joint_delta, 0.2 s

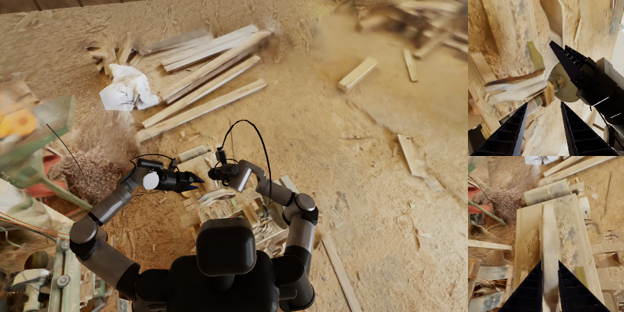R joints -74 -39 45 -94 -54 67 -37, 540 22 129, 58 44 -69, 31 -90 -30, 20. L joints -83 78 -66 -98 124 51 43, 449 88 180, 25 -67 -70, 17 -68 71, 46. Camera -117 -41 1228, 56 -3 -83, -8 -100 -2

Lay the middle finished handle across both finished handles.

R555466471423488486545480 L491461493541490504502501
